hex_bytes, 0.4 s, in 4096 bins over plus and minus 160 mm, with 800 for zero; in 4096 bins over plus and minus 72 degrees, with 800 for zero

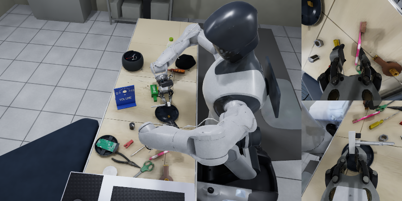R 113 1033 864, 23 41 -88, -97 16 -17, 17. L 75 1049 595, 29 89 34, 53 15 -83, 41. Camera 1122, 1 76 65, 100 -1 0

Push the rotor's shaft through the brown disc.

800800800800800800FFF6E6A2773B7CB73B733A72
